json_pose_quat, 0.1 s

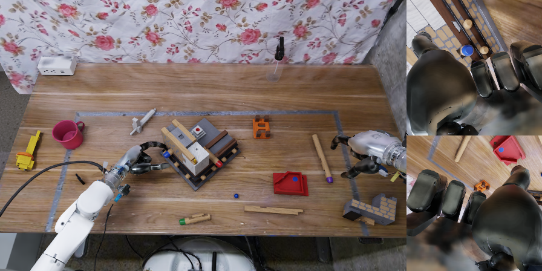R 468 -382 271, -3 26 -97, -99 -11 0, 70, tips -6 -132 242, -7 -217 242, 9 -150 145, 31 -152 139, 49 -153 126. L 546 129 96, 11 -95 -29, 85 24 -46, 88, tips -44 123 228, -46 227 225, -17 159 128, 3 163 122, 21 171 111. Camera 109 -12 1041, 49 1 -87, 2 -100 0
{"right": {"position": [0.468, -0.382, 0.271], "rotation": [0.089, -0.738, 0.662, 0.097], "gripper": 0.070, "thumb": [-0.006, -0.132, 0.242], "index": [-0.007, -0.217, 0.242], "middle": [0.009, -0.150, 0.145], "ring": [0.031, -0.152, 0.139], "little": [0.049, -0.153, 0.126]}, "left": {"position": [0.546, 0.129, 0.096], "rotation": [0.333, 0.368, 0.713, -0.495], "gripper": 0.088, "thumb": [-0.044, 0.123, 0.228], "index": [-0.046, 0.227, 0.225], "middle": [-0.017, 0.159, 0.128], "ring": [0.003, 0.163, 0.122], "little": [0.021, 0.171, 0.111]}}

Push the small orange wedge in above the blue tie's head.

{"right": {"gripper": 0.071}, "left": {"position": [0.538, 0.140, 0.098], "rotation": [0.329, 0.366, 0.715, -0.496], "gripper": 0.090, "thumb": [-0.044, 0.124, 0.229]}}
